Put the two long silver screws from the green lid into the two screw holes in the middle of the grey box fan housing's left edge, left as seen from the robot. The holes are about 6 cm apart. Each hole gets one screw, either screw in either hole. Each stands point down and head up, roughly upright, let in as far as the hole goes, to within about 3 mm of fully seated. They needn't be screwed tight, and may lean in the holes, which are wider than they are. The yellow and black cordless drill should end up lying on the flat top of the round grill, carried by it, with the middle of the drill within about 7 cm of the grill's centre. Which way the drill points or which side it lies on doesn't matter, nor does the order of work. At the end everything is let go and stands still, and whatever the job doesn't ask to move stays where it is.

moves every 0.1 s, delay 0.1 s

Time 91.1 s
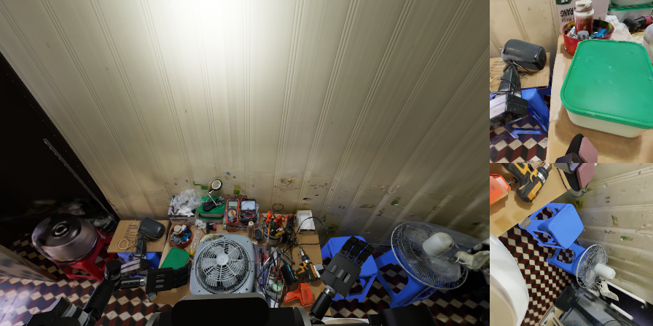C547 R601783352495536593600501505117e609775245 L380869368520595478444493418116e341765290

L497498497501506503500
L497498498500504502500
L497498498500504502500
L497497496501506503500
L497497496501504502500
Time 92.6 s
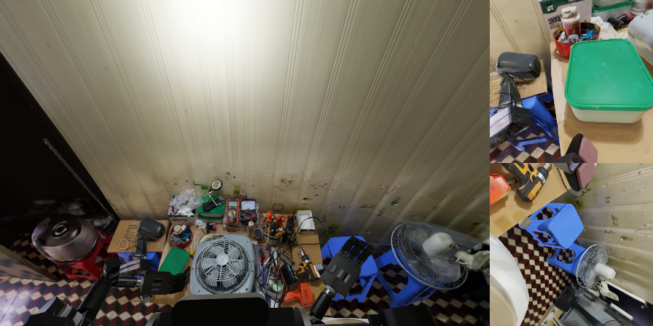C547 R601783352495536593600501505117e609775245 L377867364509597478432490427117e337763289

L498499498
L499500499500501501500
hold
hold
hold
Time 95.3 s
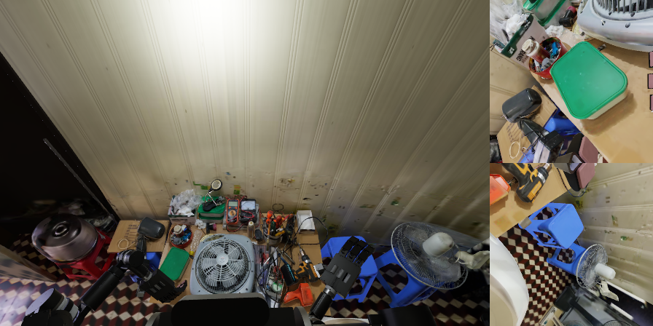C547 R601783352495536593600501505117e609775245 L378852359453586482420450467107e334759295

L507502493498501503487
L507503490495500506487
L510502490495501505500
L509502491496501505500
L506502493497500504500
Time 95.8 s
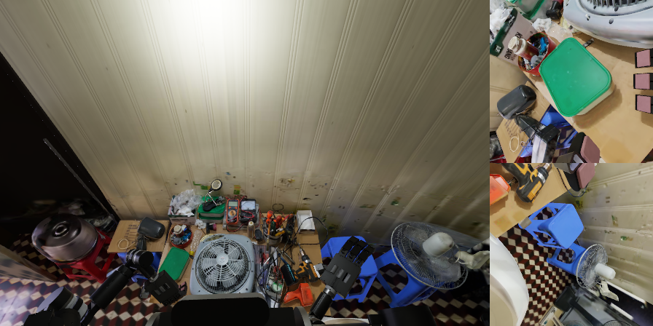C547 R601783352495536593600501505117e609775245 L382854354446581476425441471094e341761297

L505503495497501503487
L504504494497501504487e517506501
L504504494497500504500e518507500
L505505493497500503500
L504503495497500503500
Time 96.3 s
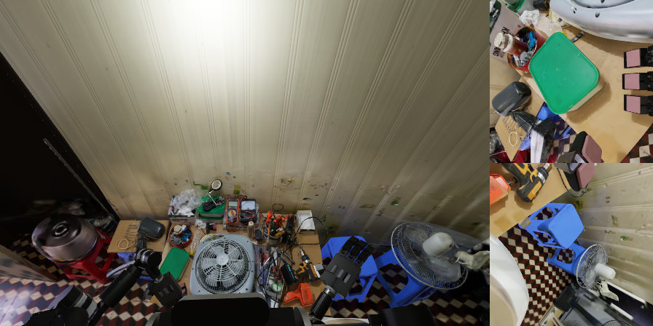C547 R601783352495536593600501505117e609775245 L384856351441575472428435475080e347763298

L504503495497500503500
L503503496498501503500
L502502497
L502502497498500502491e512504499
L502503497498500503491e515504500
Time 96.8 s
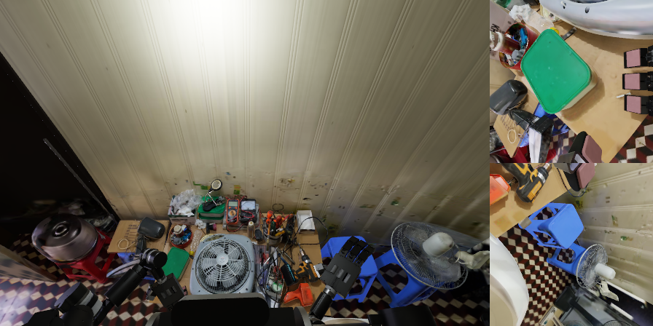C547 R601783352495536593600501505117e609775245 L385857349437571469432430479070e351764300

L503503496498500502500
L501502497
L501501498499500502500
L501502498
L502502498498500501500
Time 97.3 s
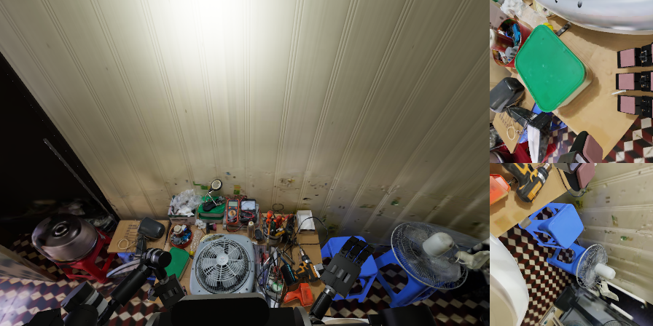C547 R601783352495536593600501505117e609775245 L386858347434568467434427481071e356764301

L501501498e511501501
L501501499499500502500e510502499
L501502497
L501501499499501501500
L501501498
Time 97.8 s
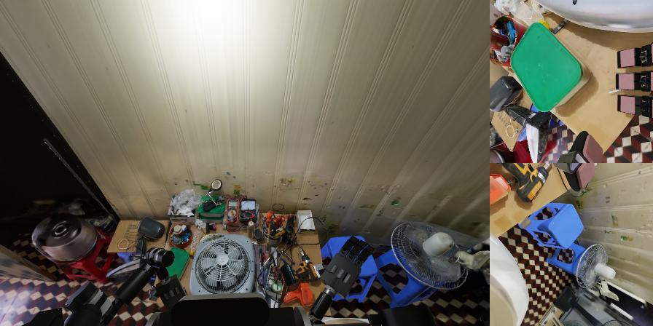C547 R601783352495536593600501505117e609775245 L387859347433566466436425483071e359765301

L501501498499500502500
L501502498
L501501499499500501500
L501501499498500501500
Le509501500
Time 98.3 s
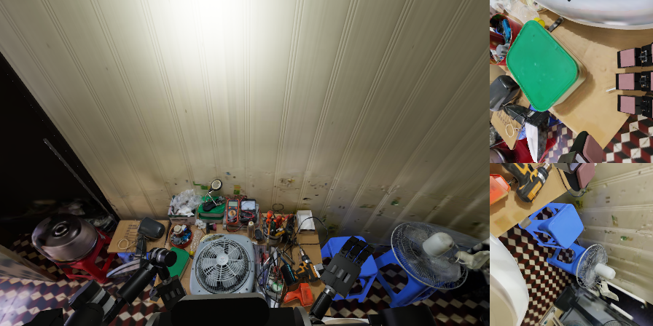C547 R601783352495536593600501505117e609775245 L387860346431563464438423485071e362765302

Le506502497
hold
hold
hold
hold
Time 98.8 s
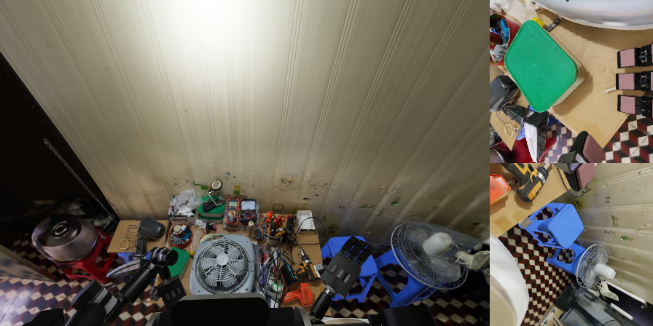C547 R601783352495536593600501505117e609775245 L387860346431563464438423485071e363765302

hold
hold
hold
L499501500
L498501500500499500500
L498501500500498501500
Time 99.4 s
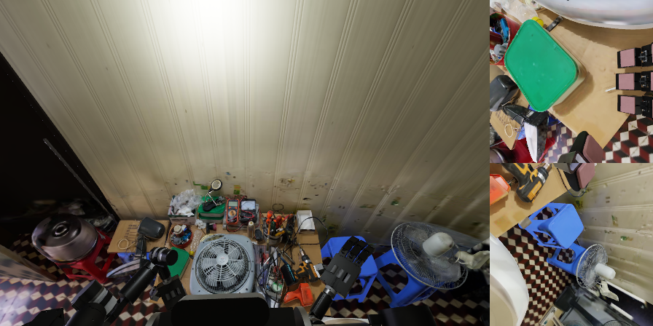C547 R601783352495536593600501505117e609775245 L387860346431563464438423485071e364765302

L498502500
L498502500500499500500
L498501501500498500500
L498501501
L498501501500498500500
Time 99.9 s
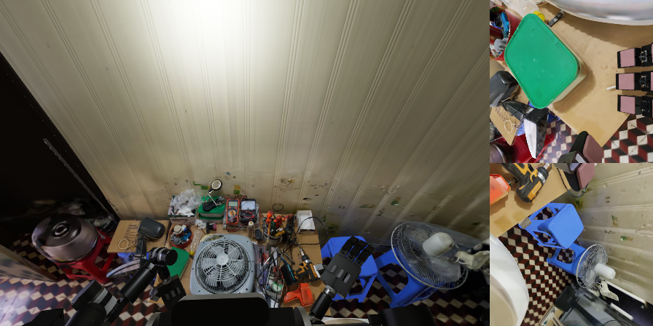C547 R601783352495536593600501505117e609775245 L386861346432562462439423483071e363765302

L497501501
L497501500501498500500
L498501500
L498502500500499500500
L498502501
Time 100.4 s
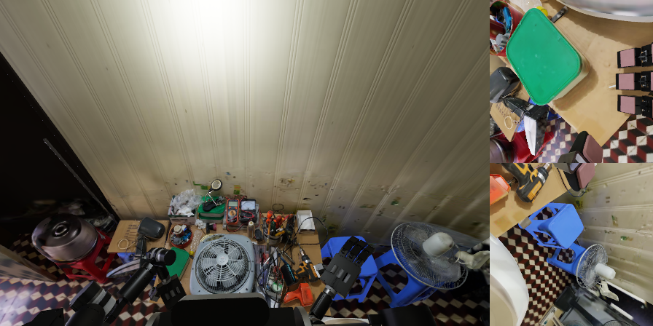C547 R601783352495536593600501505117e609775245 L385861346433563460440423480071e363765302

L499501501500499500500
L499501501
L499501500500499500500
L499501500
L498502501500499500500
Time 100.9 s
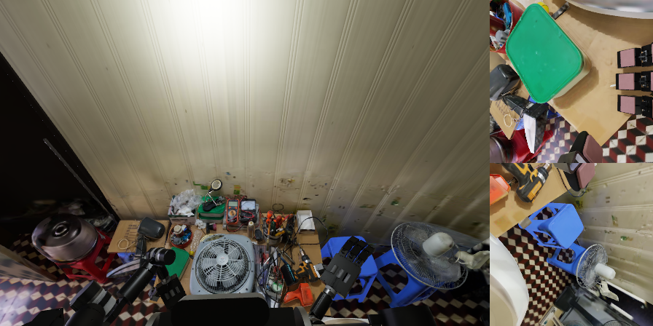C547 R601783352495536593600501505117e609775245 L384862346434563459440423480071e363765302

L498503501
L499502500500499500500
L499502500
L499502500500499500500
L499502500
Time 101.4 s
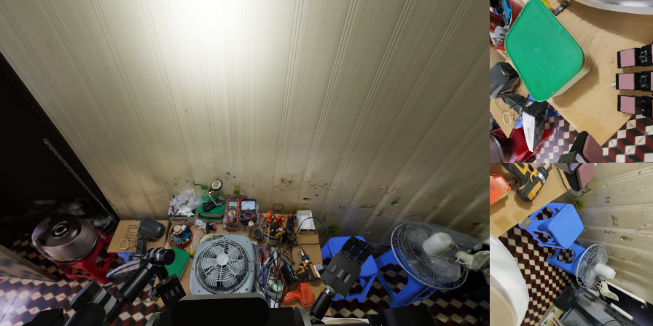C547 R601783352495536593600501505117e609775245 L383863346434562458440423478071e363765302

L499502501500498500500
L498502501
hold
L500502500
L500502500
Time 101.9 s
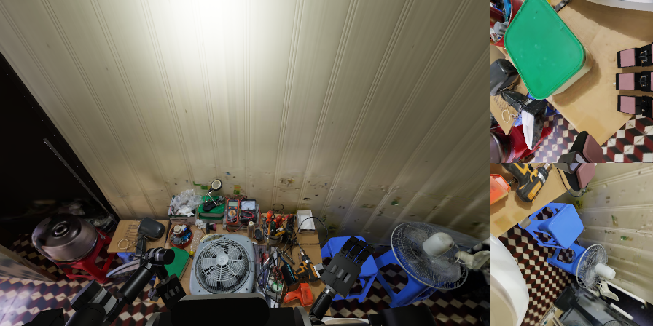C547 R601783352495536593600501505117e609775245 L383864346435562456441423477071e363765302

hold
L500502500
L500503501
hold
L500501500
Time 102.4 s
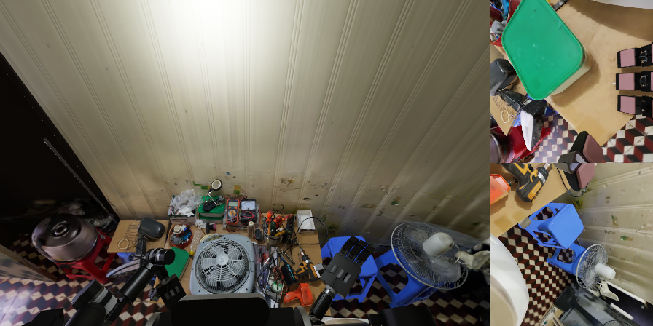C547 R601783352495536593600501505117e609775245 L383865346435562456441423477071e364765303

L500502500
hold
hold
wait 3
L500500504500507500500
L500501507499515499500
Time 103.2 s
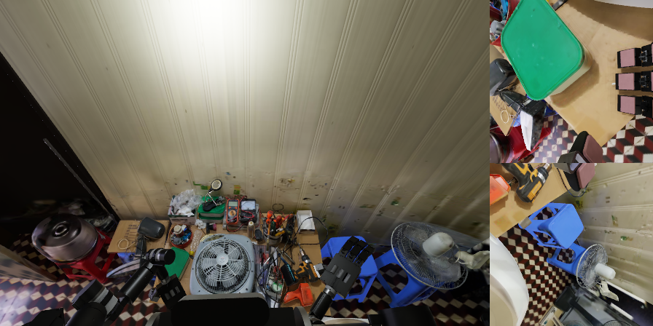C547 R601783352495536593600501505117e609775245 L383866347433563460439423480070e365764304

L501500508499517500500
L501499509500516500500
L502500509500516500500
L503500508500516501500e519498503
L504499508500517500500e520499501
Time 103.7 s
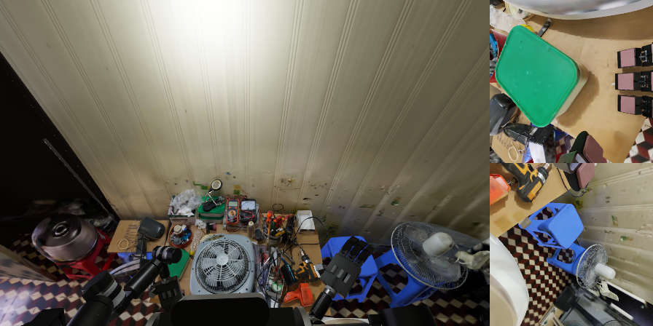C547 R601783352495536593600501505117e609775245 L383866352424563483436423501071e370761309

L505500506500516500500
L502495504500509501500
L500490501
L501493496500495500500
L503497492500491500500
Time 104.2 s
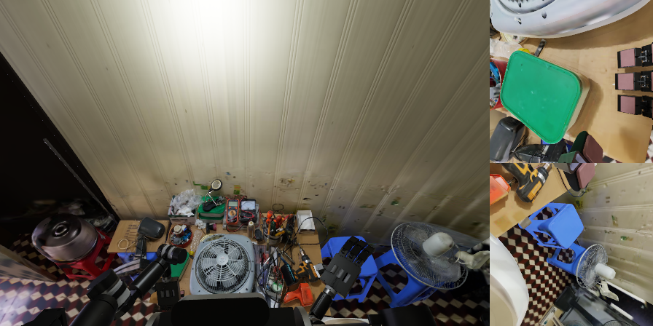C547 R601783352495536593600501505117e609775245 L385863353422562491437423509071e374761309

L504499492500492499500
L503500494500494499500
L502500494500494500500e502505492
L503500494500494500500e503505492
L504501494500494500500
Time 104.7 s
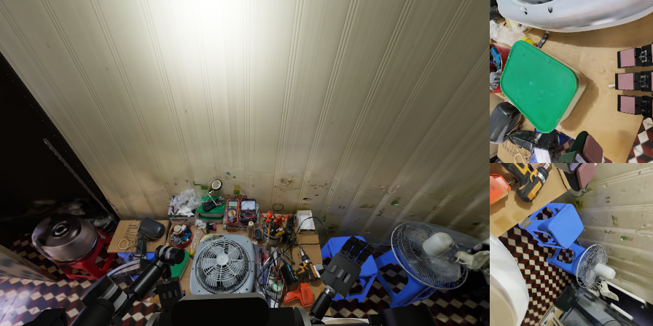C547 R601783352495536593600501505117e609775245 L387862349424563481436423500071e372764306

L502501495500495500500
L502501495500496500500
L502500496500496500500
L501500497
L501501497500498500500
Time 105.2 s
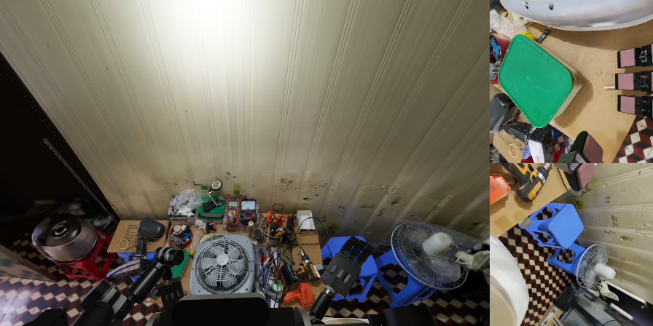C547 R601783352495536593600501505117e609775245 L388863347426563476436423495071e372765303

L502501497500497500500
L502500498500497500500
L501500498500497500500
L501500497
L501500497500498500500
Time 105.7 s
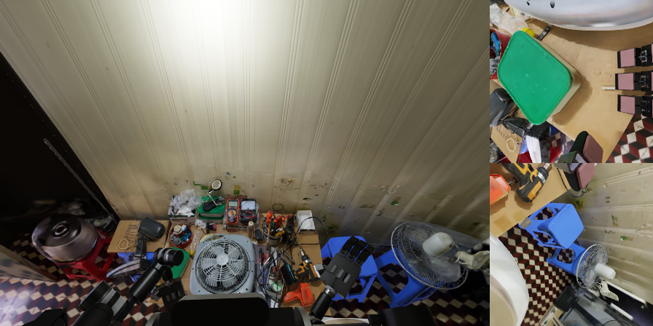C547 R601783352495536593600501505117e609775245 L389863346427563472437423492071e372765302

L501501498
L501501498500498500500
L501500498500497500500
L501500498
L501500497500498500500
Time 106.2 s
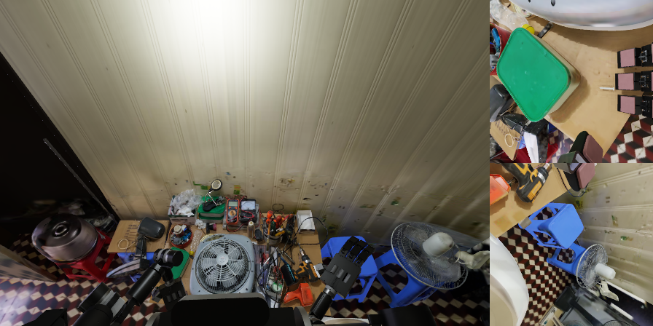C547 R601783352495536593600501505117e609775245 L389863345428563469437423489071e372766301

L501500497500497500500
L501501498
L501501498500498500500
hold
hold
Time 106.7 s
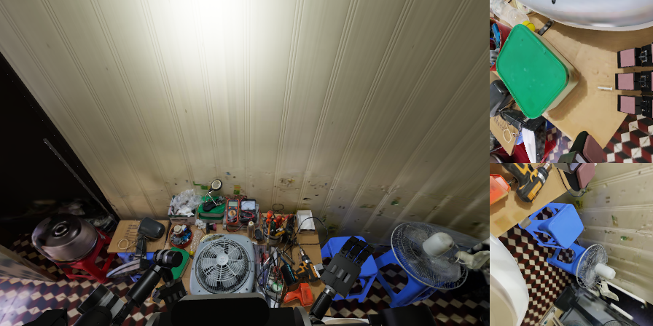C547 R601783352495536593600501505117e609775245 L390863344430563466438423487071e372766300

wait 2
L499500502500501500500
L499501504
L499501505500502500500
L500501505
L500501504
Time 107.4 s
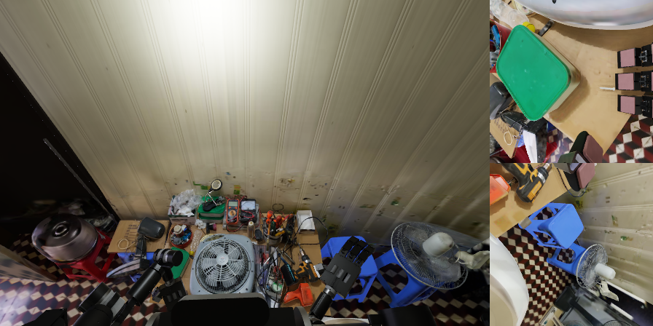C547 R601783352495536593600501505117e609775245 L389863346429562468437423489071e372766302

L500501503500501499500
L499501503
L499500503500501500500
L500500503
L500501502
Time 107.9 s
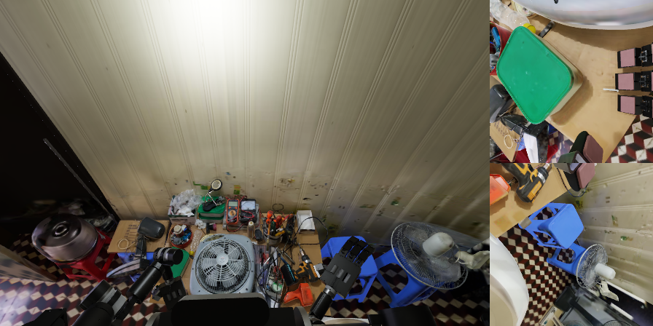C547 R601783352495536593600501505117e609775245 L389864347429563469437423490071e373765303

L500501502500501500500
L500500503
L500500503
L500500502500501500500
L500500502
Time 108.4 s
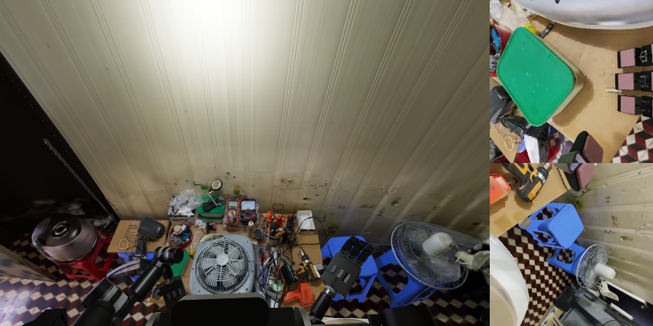C547 R601783352495536593600501505117e609775245 L388864349428563471437423491071e374764305

L499501503
L499501503500501500500
L500500502
hold
hold
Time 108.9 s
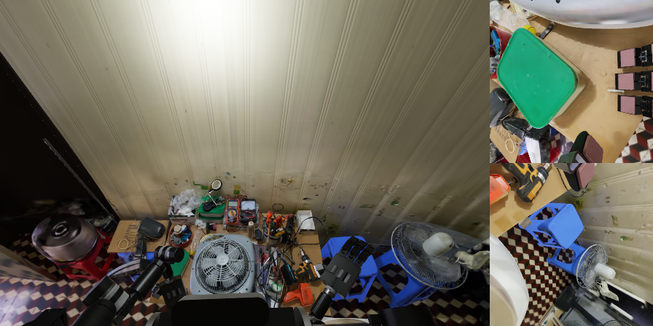C547 R601783352495536593600501505117e609775245 L388864350428563471437423491071e375763306

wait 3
L501501500
L501502499
L500502499
L500503500
L501503500
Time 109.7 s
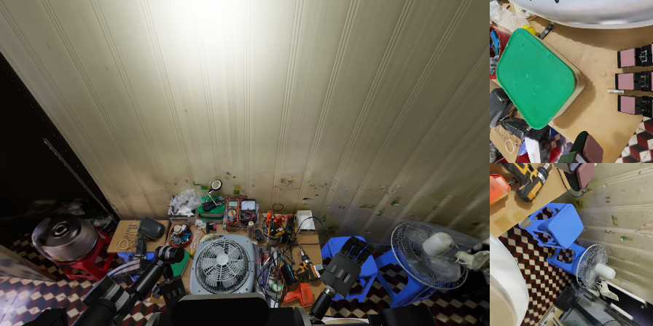C547 R601783352495536593600501505117e609775245 L388865349428563471436423491071e375763306

L501502500
L500502500
L500503500
L500502500
L500502500
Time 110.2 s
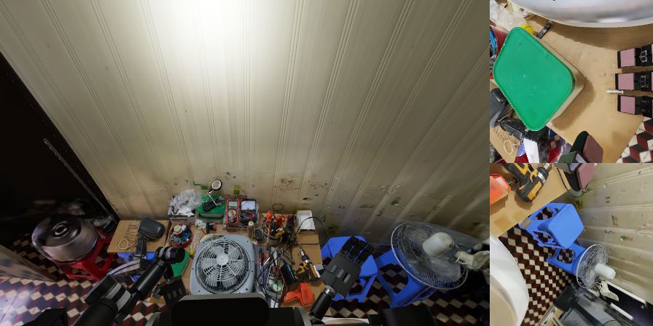C547 R601783352495536593600501505117e609775245 L388867349428563471436423491071e376763307

L500502500
L500502500
L500502500
L500502500
L500503500
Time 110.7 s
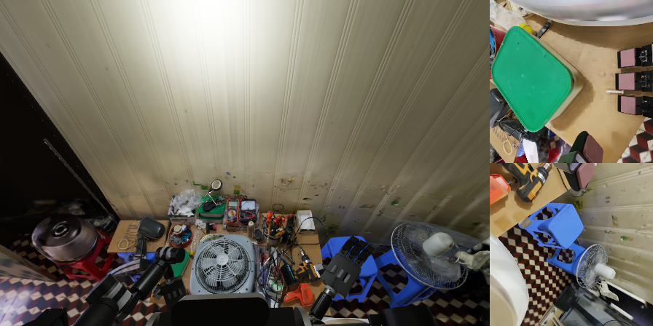C547 R601783352495536593600501505117e609775245 L388867349428563471436423491070e377762307

L500503500
hold
hold
hold
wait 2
L500500500500501500494
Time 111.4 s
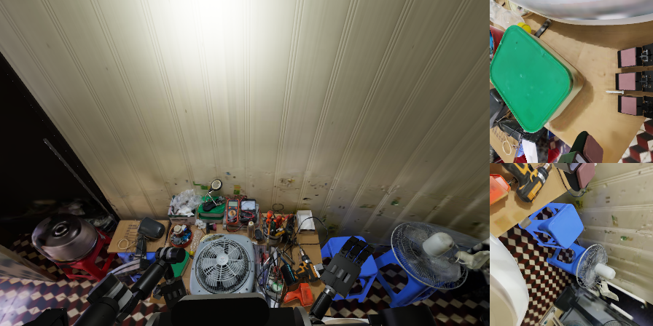C547 R601783352495536593600501505117e609775245 L388868350428563471436423491070e378762307

L500500500500501500494
L500501499
hold
hold
hold
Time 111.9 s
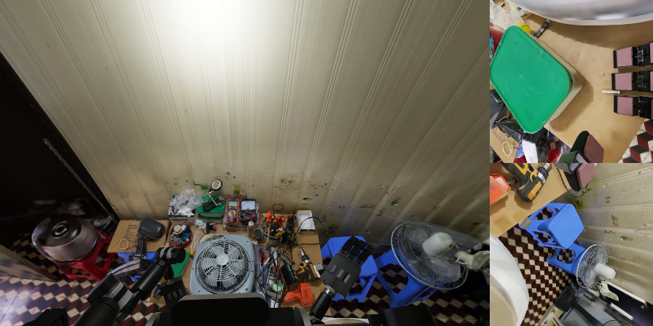C547 R601783352495536593600501505117e609775245 L388868349428563472436423492064e377762307

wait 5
L500495500
L500490500
L500494500
hold
hold
hold
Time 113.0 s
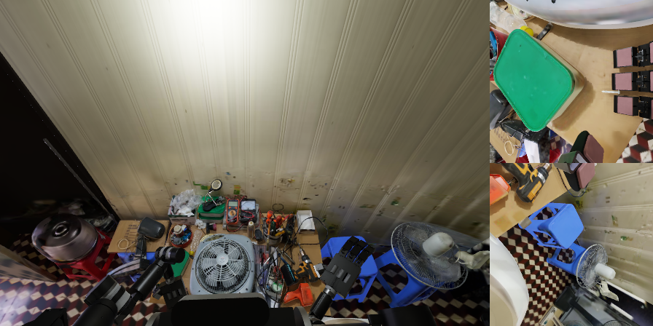C547 R601783352495536593600501505117e609775245 L389866349428563472436423492064e374763306

L497491500499496500500
L495482499498493499500
L493475498498491498500
L492470497497489498500
L492472499497487498500
L493475502497486497500
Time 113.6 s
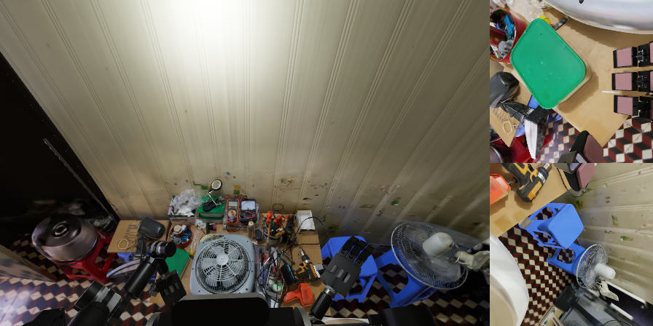C547 R601783352495536593600501505117e609775245 L385852348436563455437424483064e367764304

L496484501497485495500
L498491501497483494500
L499494500496483494500
L499494500497483494500
L499493501497483495500
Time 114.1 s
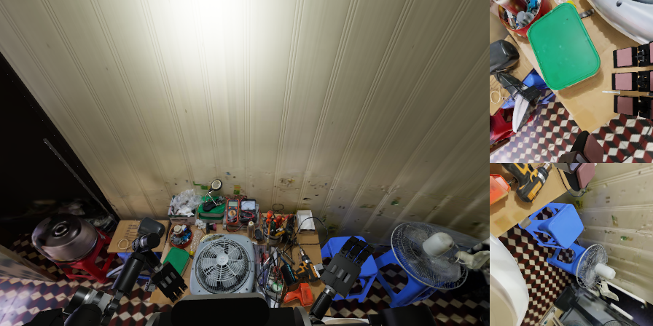C547 R601783352495536593600501505117e609775245 L384846348461565435437429468064e361763303

L499494501497483495500
L499494501497483494500
L499494501497483494500
L500494502497483494500
L501494502496483494500
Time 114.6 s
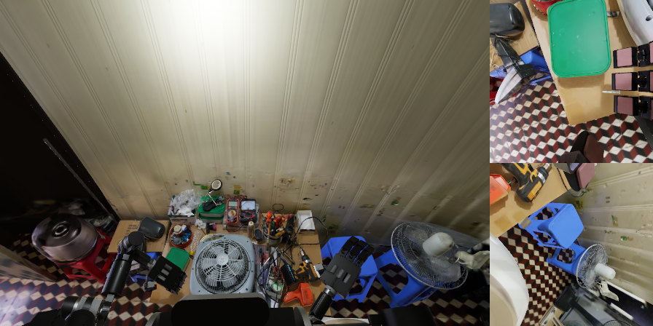C547 R601783352495536593600501505117e609775245 L384843349491563423443433452064e356764299

L502495502496483494500
L502495502497483495500e487504486
L503495502498483495500e487505483
L503496502498483494500
L504497502498483494500
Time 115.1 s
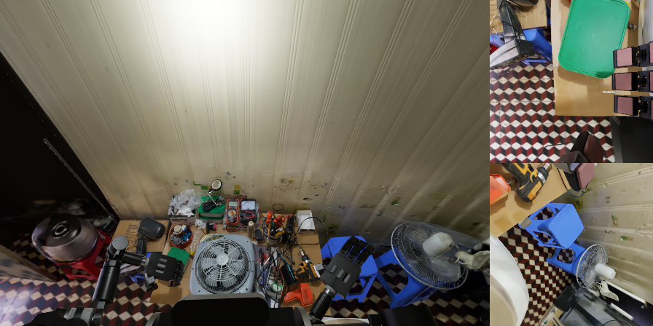C547 R601783352495536593600501505117e609775245 L386840351524558422454436438064e352766292

L505497502499483494500
L507497503500483494500
L508498503499483494500
L509499503499483494500
L510499503499483494500
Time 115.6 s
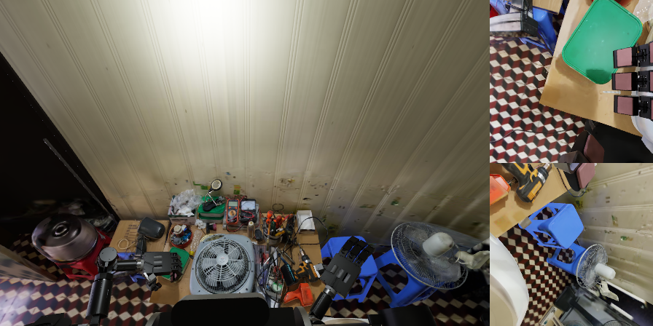C547 R601783352495536593600501505117e609775245 L390838354555553435470440426064e352770279

L511499503499483494500
L511498504500483494500
L510499503499482494500
L510499503499482494500
L511499504499483494500e510504473
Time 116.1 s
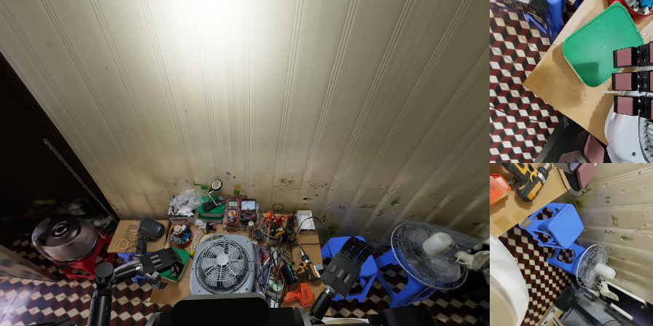C547 R601783352495536593600501505117e609775245 L395837357579544458490441420064e359774265

L511500503499483493500e512504474
L511500503500483494500
L512500503499483494500
L512501503500484494500
L513502504502484494500
